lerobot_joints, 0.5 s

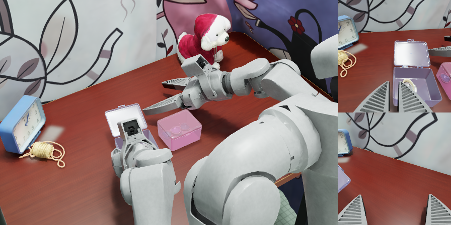R joints -72 -14 -10 -116 3 -50 21, 471 -70 37, 74 44 -51, 51 -86 0, 118. L joints 93 25 3 -149 -50 66 33, 324 134 68, 76 -19 -61, -22 -97 3, 16. Base. Camera -455 547 1004, 60 -43 -68, -58 -81 0
{"right_j1.pos": -72.4, "right_j2.pos": -14.4, "right_j3.pos": -10.1, "right_j4.pos": -116.1, "right_j5.pos": 3.4, "right_j6.pos": -49.5, "right_j7.pos": 21.2, "right_grip.pos": 98, "left_j1.pos": 92.7, "left_j2.pos": 24.9, "left_j3.pos": 3.4, "left_j4.pos": -149.4, "left_j5.pos": -49.8, "left_j6.pos": 65.7, "left_j7.pos": 32.8, "left_grip.pos": 13, "forward.pos": 0.0, "left.pos": 0.0, "turn_left.pos": 0.0}

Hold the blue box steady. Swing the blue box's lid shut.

{"right_j1.pos": -71.1, "right_j2.pos": -13.2, "right_j3.pos": -11.5, "right_j4.pos": -113.6, "right_j5.pos": 2.8, "right_j6.pos": -48.5, "right_j7.pos": 20.2, "right_grip.pos": 99, "left_j1.pos": 91.7, "left_j2.pos": 28.0, "left_j3.pos": 5.2, "left_j4.pos": -147.1, "left_j5.pos": -51.8, "left_j6.pos": 62.0, "left_j7.pos": 34.6, "left_grip.pos": 14, "forward.pos": -0.1, "left.pos": -0.1, "turn_left.pos": 0.0}
